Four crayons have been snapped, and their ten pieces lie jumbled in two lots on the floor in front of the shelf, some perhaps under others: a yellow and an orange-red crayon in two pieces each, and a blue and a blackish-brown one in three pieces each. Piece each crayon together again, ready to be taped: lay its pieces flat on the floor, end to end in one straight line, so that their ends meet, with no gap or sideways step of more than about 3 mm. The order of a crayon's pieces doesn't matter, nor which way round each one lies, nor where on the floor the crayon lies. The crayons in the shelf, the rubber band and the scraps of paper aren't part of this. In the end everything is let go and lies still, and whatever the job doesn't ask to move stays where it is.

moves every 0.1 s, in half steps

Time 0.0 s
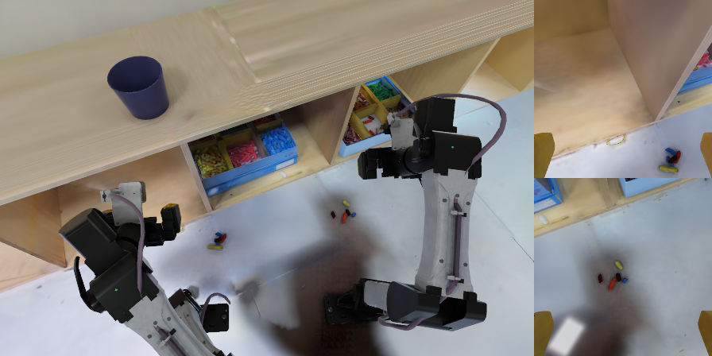C560 R570656349494589546600503508094 L434655321494556582600501507094

R491498495502494498460 L512502498495508505460
R479496491505488497460 L525506495492514513460
R475514490503488496460 L531518494488520525460
R477528491503490494470 L529530494487520535466
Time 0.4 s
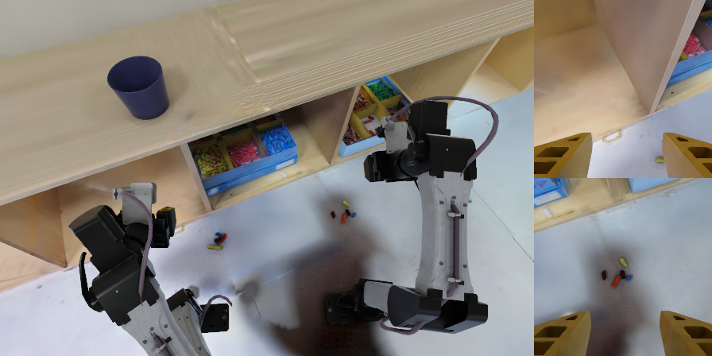C560 R567659348492589545599503513037 L439657321499559580600507497036

R480546495499492494481 L520556499477518535477
R482556499495492493495 L507576507469516534493
R483560504493494495500 L501582510467514534500
R485562506493494495500 L501580510467516534500
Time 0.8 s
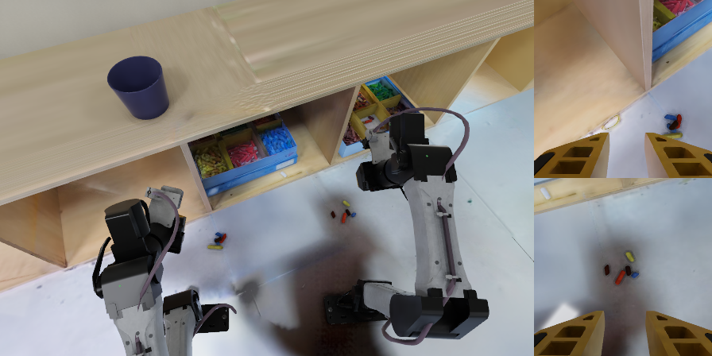C560 R564668348491591540598502518026 L444666321501569572597518482021

R485566508491496495500 L505574509469518534500
R482570510489496494500 L509570507471520532500
R489548509493498495500 L501550506480512525500
R489548507492498497500 L503550506483516524500
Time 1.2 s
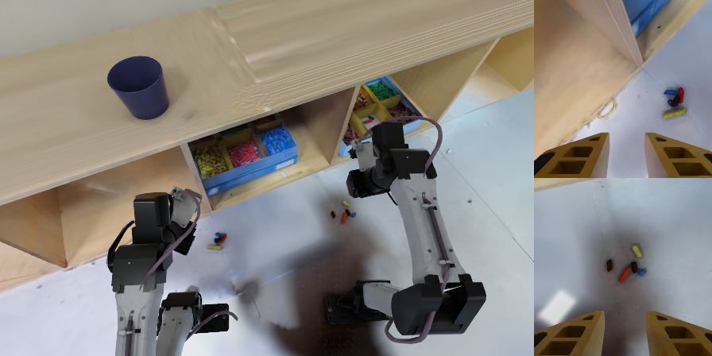C560 R561681348492594532597501522025 L448677323500580559590527465021

R487550508494498497500 L509556507480522525500
R483564508490496497500 L519568509474528525500
R481570507489496494500 L523572509472532526500
R481570505489494494500 L523572509472532524500
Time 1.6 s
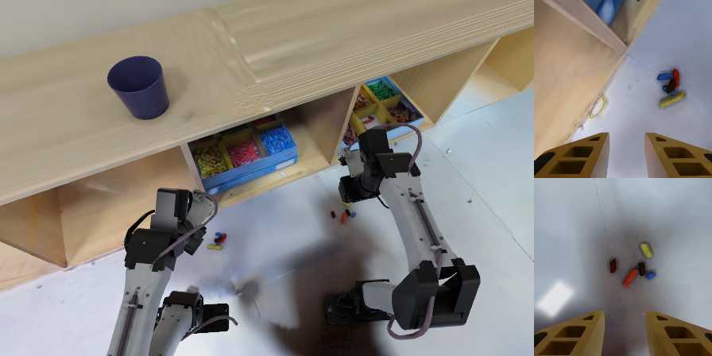C560 R557692349492596526597501526025 L452688324499588547580529447021

R481568505490494497500 L523570507475534523500
R483568506490496497500 L525570506475536521500
R481568505490496497500 L530572504473540516500
R481568505490494497500 L532570504474540514500
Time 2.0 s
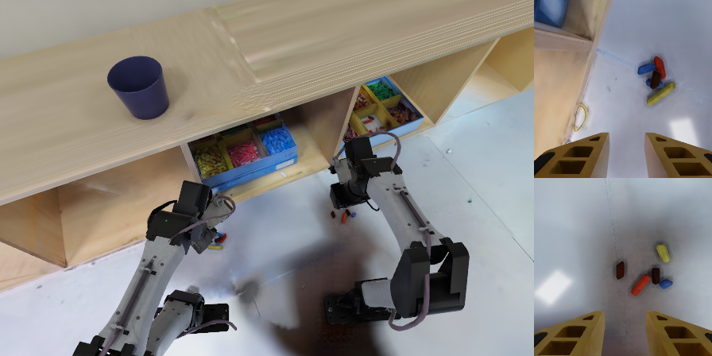C560 R554704349492598520595501530025 L457700326498595532566525429021

R481568505490494497500 L532572504474542513500
R487544504492496497500 L522550501481530509500
R485538504492496497500 L523536505485530508500
R485534508496494497500 L528526514487532504500
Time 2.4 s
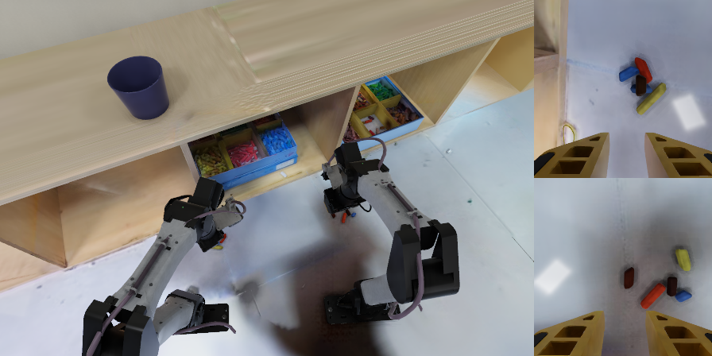C560 R551712350493599514594502534025 L460708326497598521552519417021

R487532506496496497500 L528520516490528503500
R489520507496496499500 L524512514490526501500
R488510514500496500500 L523506511490526499500
R494508513500498500500 L513508506492520499500
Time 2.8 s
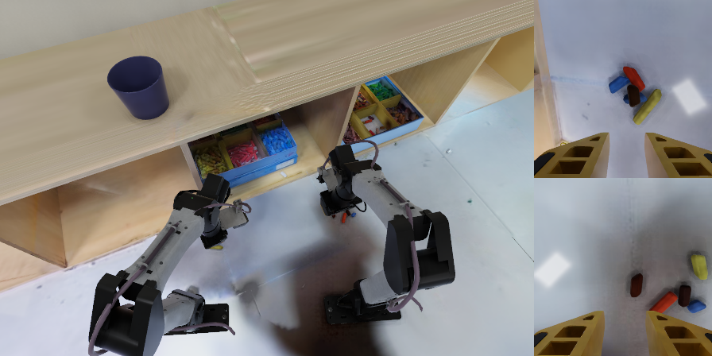C560 R550717349493599510594503535025 L462712327497599513542513410021

R501506510500500500500 L506510499494512501500
R505506509502502498500 L503510496496506501500
R507508505500504498500 L499512496
R510512501499504496500 L495516493495502503500
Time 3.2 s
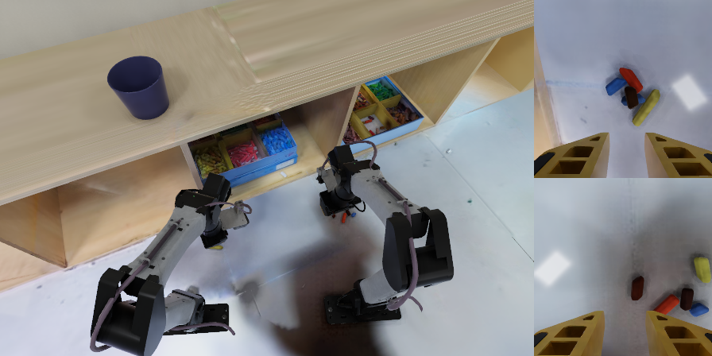C560 R550718349494599509593503535025 L463713327496599512539512409021

R512514498497506495500 L491520491494502503500
R512512500499506496500 L491520491495502503500
R510508503500506498500 L495514493
R507504505 L497510495
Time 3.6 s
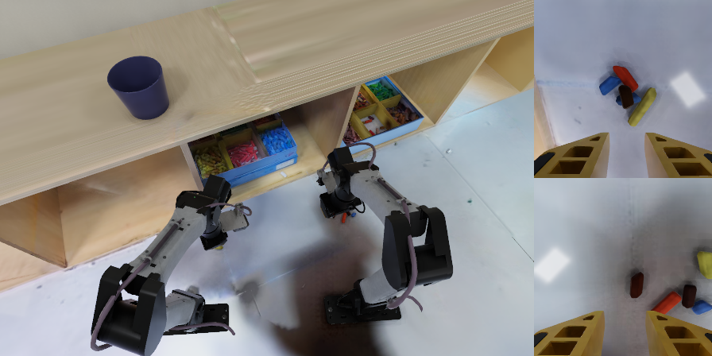C560 R551719348495600507594502535025 L462714326496599510538511408021

R507504507 L496508497
R507502507 L496508497
R507502507 L496508497
R507502507 L496508497
R507502507 L496508497
R505502507 L498504500
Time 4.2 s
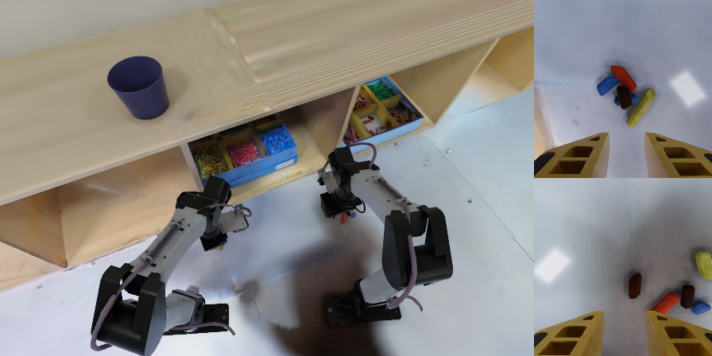C560 R551719349495600508594502534025 L462715326496599510538510408021

R503502505
hold
hold
hold
hold
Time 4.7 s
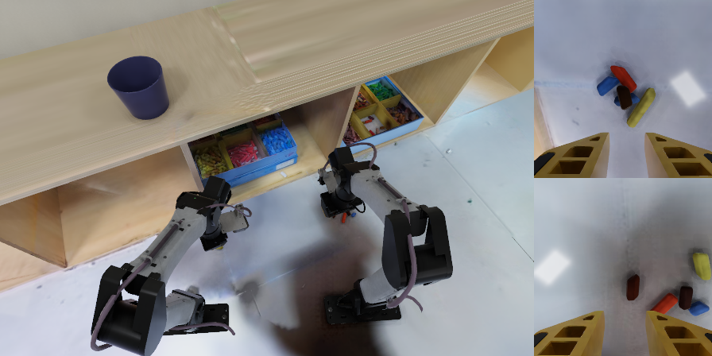C560 R551719349495600508594502533025 L462715326496599510538510408021

hold
hold
R506520503495502495500 L501514504494492503500
R510536503491504493500 L505526509488484502500
R510534501491504493500 L505522509490484503500
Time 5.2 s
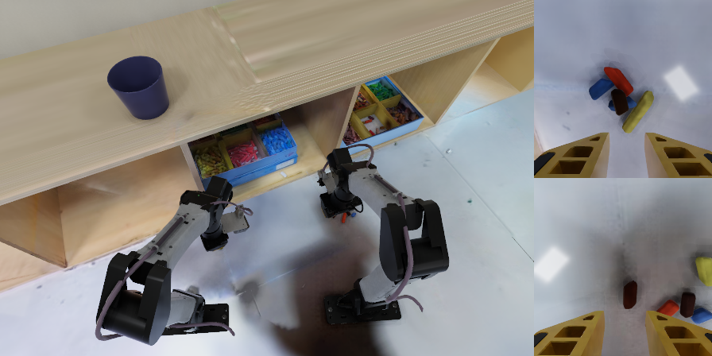C560 R552722349497600506595501532025 L462718326494600504539506408021

R508528501493504493500 L508514513496480501500
R506526503495504495500 L509508519500480500500
R504526503495504495500 L507510519498478500500
R502520500494504497500 L508510515498478502500
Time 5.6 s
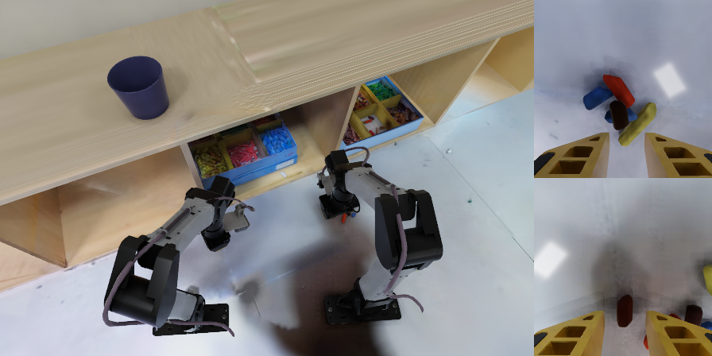C560 R553728349500600501595499530025 L462723326492600498547502412021

R502512498 L508508515500480500500
R500508500 L508506515502480500500
R500504500 L508502515502484500500
R500506500498500500500 L506502513502488500500
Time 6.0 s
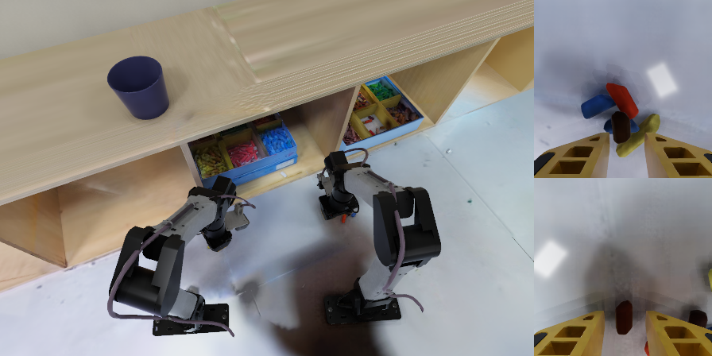C560 R553729349501600500596499529025 L462725326491599495554500416021

R500506500 L506504513500492500500
R500504500 L506502513
L506500513
L508496513
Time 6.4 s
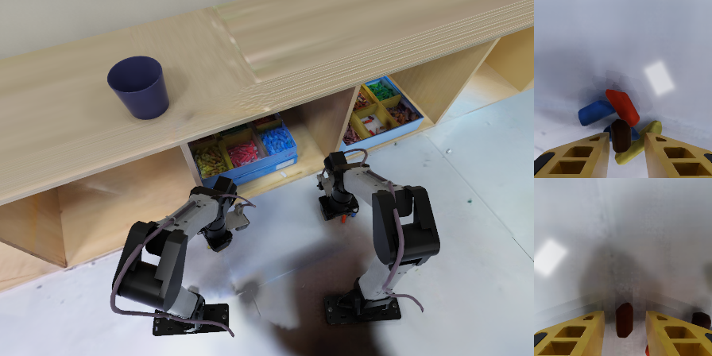C560 R553730349501600499596499529025 L462727326491599493555499417021

L508494513
L507494511
L507494511
L507494511
L507494511
L507494511
L507494511
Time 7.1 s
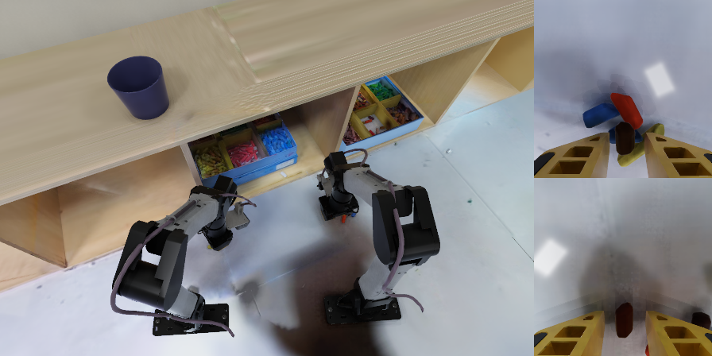C560 R553730349501600499596499529025 L462726327491599494556500417021

L505496507
L504498503
hold
hold
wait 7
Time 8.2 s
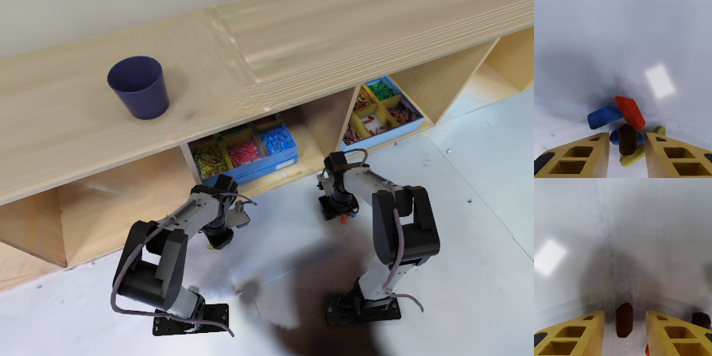C560 R553730349501600499596499529025 L463726328491599495557501418021

R500500502500500500474 L500500500500500500479
R500500502500500500474 L500500500500500500479
R500500502500500500490 L500500500500500500490
R500500502500500500490 L500500500500500500490
R500500502500500500490 L500500500500500500490
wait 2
R493466507510494503490 L505468505511496495490
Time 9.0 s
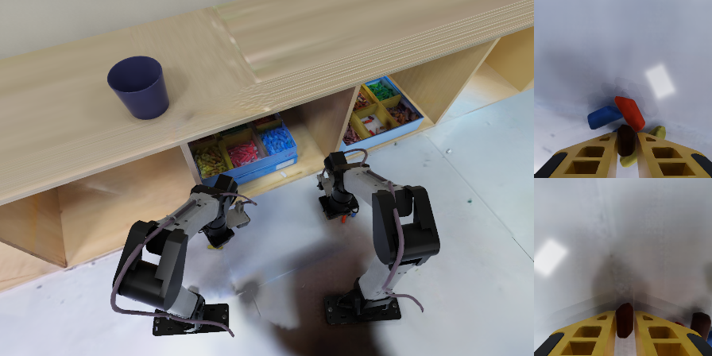C560 R553730349501600499596499529010 L463726328491599495557501418011

R488432512518488504490 L511438510521492491490
R475410517521492509490 L518430517524486489490
R460398525521494511490 L525438522520480487490
R443422514515500510490 L523466511510470489490
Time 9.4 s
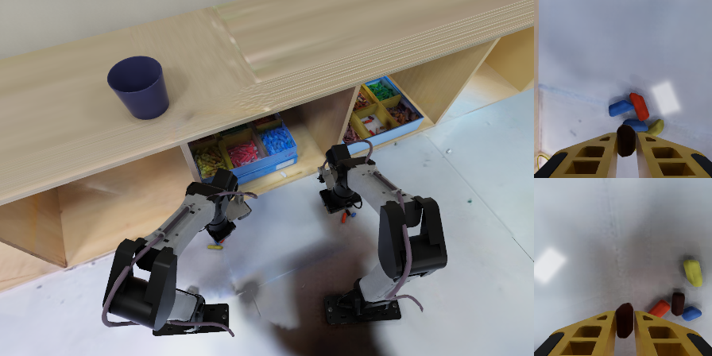C560 R551719352500600507595498531010 L465717332495600506562508422011

R430446498507504509490 L518482501504460488490
R425470485501510508490 L516488498504454488490
R427482486497514508490 L518490501504452488490
R428486484497516508490 L518494499501450490490
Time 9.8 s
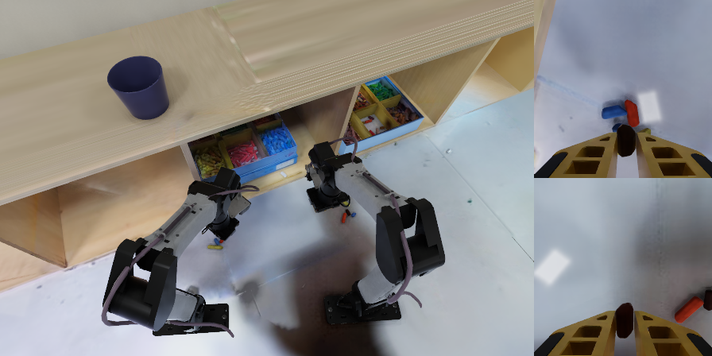C560 R541716350498600506595500530010 L467716332497600507577507437011

R428488484497516508490 L516498500499450490490
R428490482497518508490 L516500500499448490490
R428488484497518508490 L516502500499448490490
R427492486497518510490 L518502501499448490490
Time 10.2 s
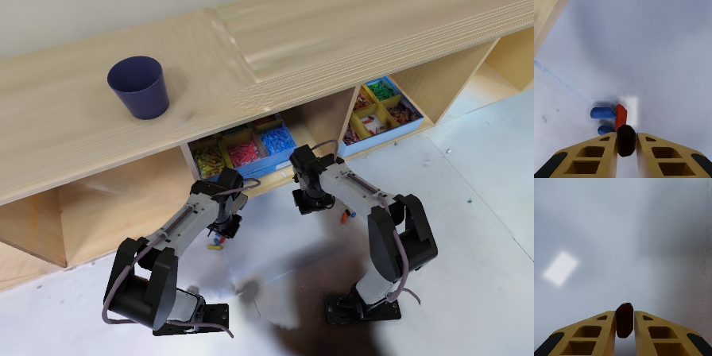C560 R530716347497600505597502524010 L469716332499600507590504457011

R425494487497518510490 L516500500499448490490
R425500485497518508490 L516498500499448490490
R426506481495516507490 L516496502501448490490
R428516482495516507490 L518496503501448490490
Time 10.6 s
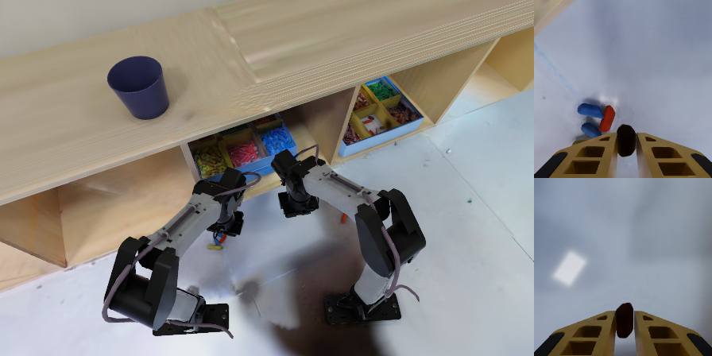C560 R520718345496600503598503518010 L471716332500600508598501481011

R429522486497516508490 L516496502499450490490
R449514491499514508490 L512496502499462492490
R467518487497512504490 L508494503501470492490
R480524487495508503490 L508494501501478492490
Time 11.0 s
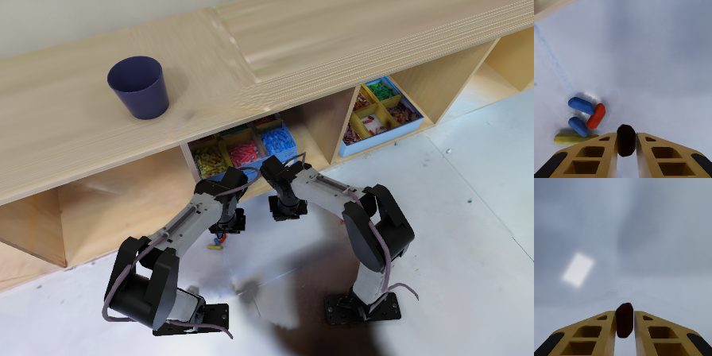C560 R513722344495600502599505512010 L472716332502600508600498500010

R484532482494506501490 L506492501503482492490
R497528479494504497490 L499500496501488496490
R507522479495504495490 L493506493498492500490
R508518483495504495490 L490512488496496501490
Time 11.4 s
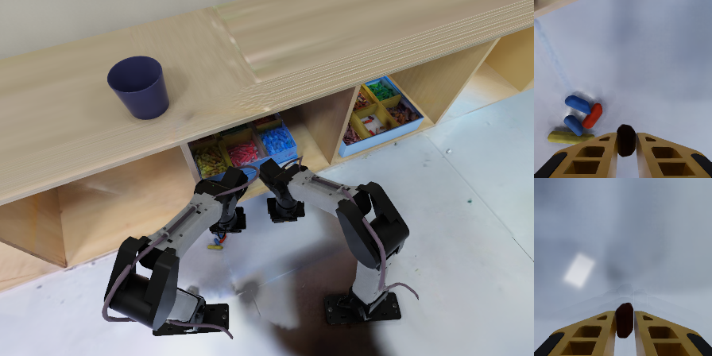C560 R513725343495600501599504510010 L472716333503600509600497505010

R508516485494504497490 L486516486495498503490
R510516487497504495490 L484520484493498505490
R510514487 L481524479491498505490
R512514488497502495490 L479526479491498507490
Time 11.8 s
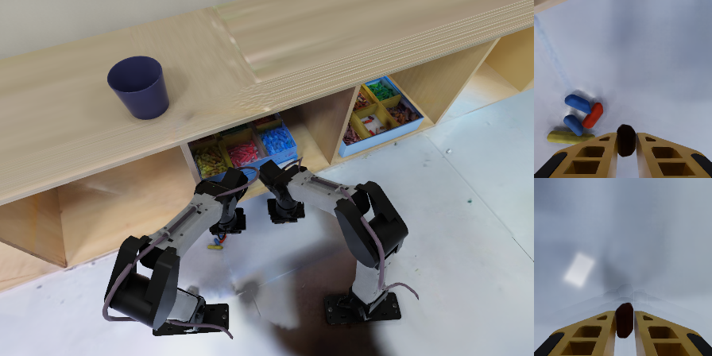C560 R513726343496600500600504509010 L472717332502600507600497506010

R512514488497502495490 L478524481491498507490
R512512490497502495490 L482518485493498505490
R512510490 L484514486495500505490
R509508491 L484514488495500505490
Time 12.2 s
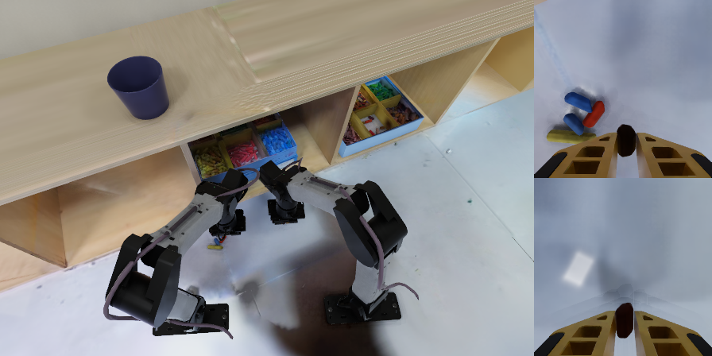C560 R513727342497600500600503509010 L472718331502600506600498506010

R509508491 L484514488495500505490
R509508491 L484512488495500505490
R509508491 L484512488495500503490
R509508491 L484512488495500503490
R509508491 L484512488495500503490
R509506493 L484512488495498503490
R505502497 L484512488495498503490
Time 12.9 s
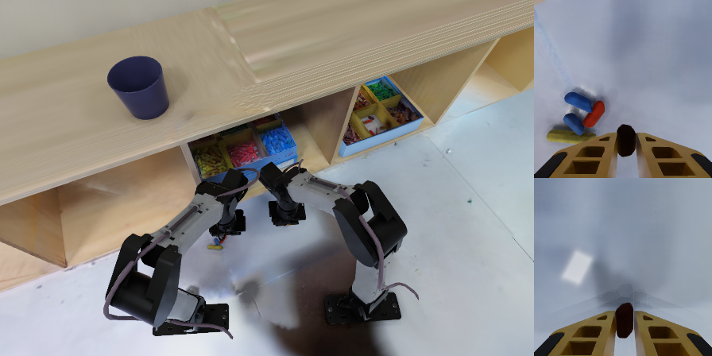C560 R514728341498600499600502508010 L472718331502600506600498506010

L484512488495498503490
L484512488495500505490
L484512488495500503490
L487510490
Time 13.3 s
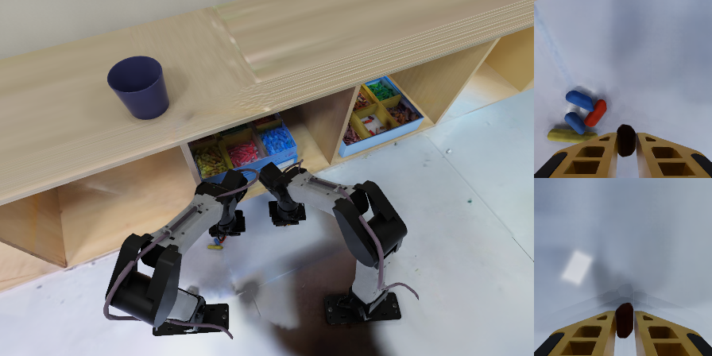C560 R515728341498600499600502508010 L471718331501600505600498506010

L487508490
L489508492
L489508492
L489506492
L491506493
L491506495
L491506495
L491506495
L491506495
L491506495
L491506493
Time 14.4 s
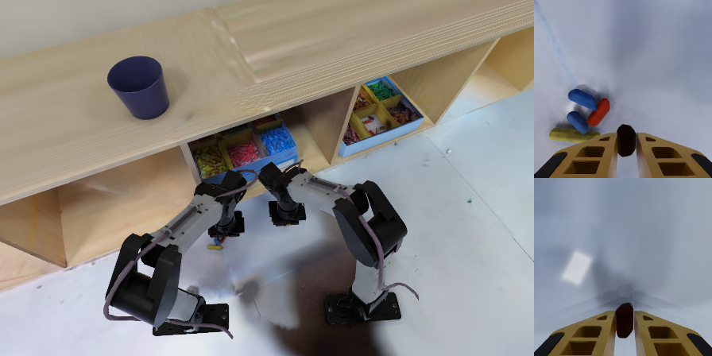C560 R515728341498600499600502508010 L471719330501600504600499506010

L493504495
L496502497
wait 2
R500504498498502500490
R500508498498506500490
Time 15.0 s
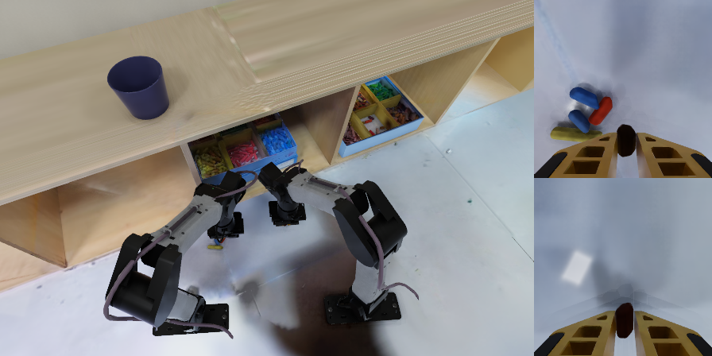C560 R515728341498600499600502507010 L470719330501600504600499506010

R500510498
R500512498496504497490
R498510500
R498510502
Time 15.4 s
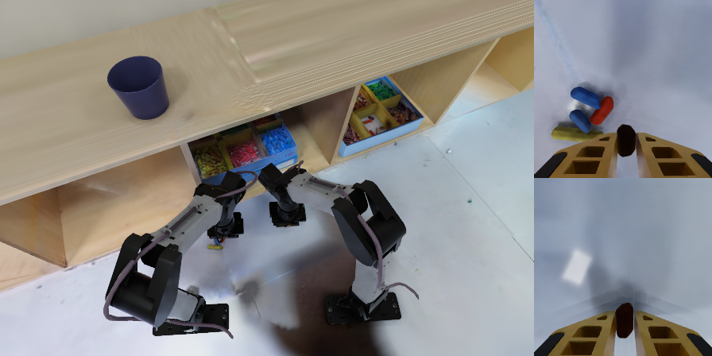C560 R515729341499600498600501505010 L470719330500600504600500506010

R498506502
R498504502
R498504502
R498504502
R498504502
R498504502
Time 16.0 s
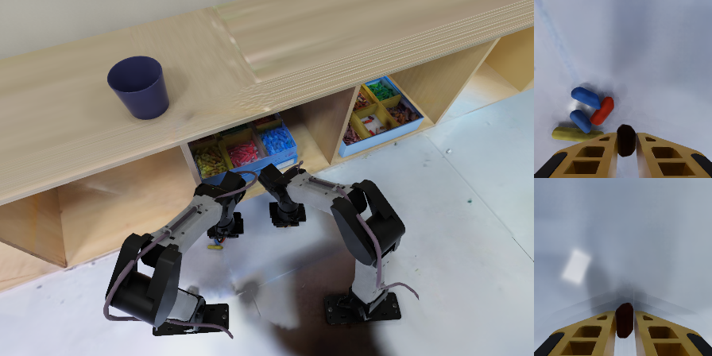C560 R515730341499600497600501505010 L470720330500600504600500506010

R495502503
R495498503
R495498503
R495498503
R495498503
R495498503
R495498503
R495498503
R495498503
R495498503
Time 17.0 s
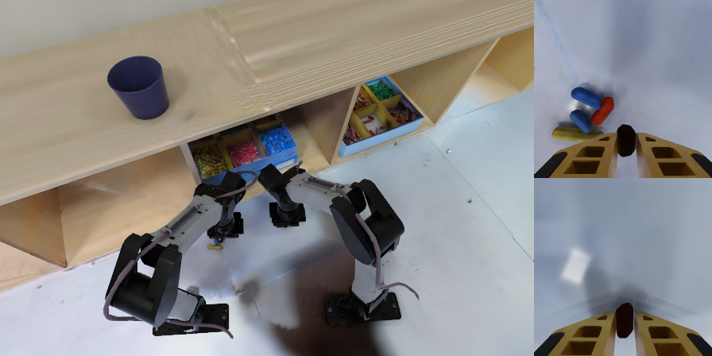C560 R515730341500600497600500505010 L470720330500600504600500506010

R497498504
hold
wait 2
R498498502502498502514
R498498502500498502513
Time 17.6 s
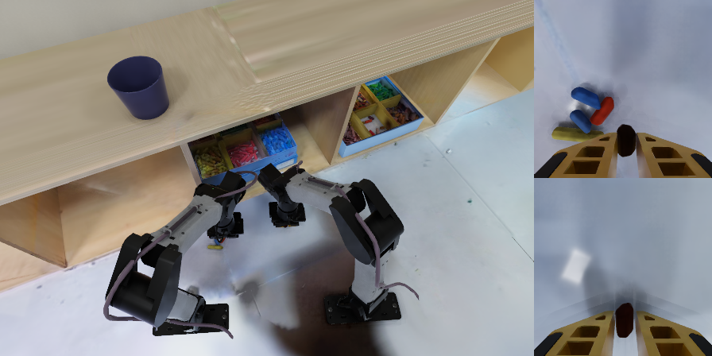C560 R515730341500600497600501505017 L470720330500600504600500506010

R498498500500498502510
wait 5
R494468501507494507500
R488438502512490512500
R487430504514490514500
